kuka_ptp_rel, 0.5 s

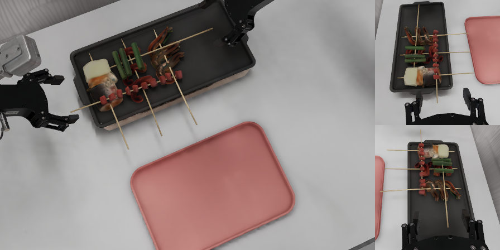R joints 57 34 -58 -63 20 8 66, 538 -87 173, 11 74 -67, 99 -3 13, 69. L joints -71 47 85 -56 -42 -4 -73, 498 211 175, 2 -72 -70, -100 -3 0, 70. Camera 153 123 913, 29 -12 -95, -38 -93 0

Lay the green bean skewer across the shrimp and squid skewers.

R: PTP_REL {A1 0.82, A2 0.05, A3 -1.58, A4 0.60, A5 0.80, A6 -0.77, A7 -0.37}
R: GRIP(70.3)
L: GRIP(70.2)
